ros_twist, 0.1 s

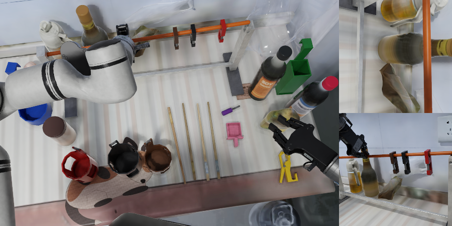R 385 -206 205, 56 77 -30, 79 -61 -9, 26. L 507 191 240, 58 18 -79, 73 31 61, 10. Camera 137 6 892, 31 7 -95, 21 -98 0

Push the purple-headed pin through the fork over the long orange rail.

right_twist: {linear: {x: 0.000, y: 0.000, z: 0.000}, angular: {x: 0.00, y: 0.00, z: 0.00}}
right_gripper: {position: 0.026}
left_twist: {linear: {x: 0.007, y: 0.009, z: -0.021}, angular: {x: 0.14, y: 0.02, z: 0.01}}
left_gripper: {position: 0.000}
